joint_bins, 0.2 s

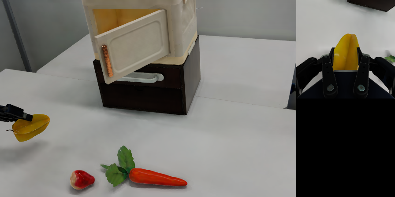R joints 42 7 -4 -124 -65 133 73, 563 275 126, 64 -34 -69, 0 -89 45, 49. Camera 59 -615 751, 67 50 -55, 52 -84 -12

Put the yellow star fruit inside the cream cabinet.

127 128 129 128 128 128 128 27
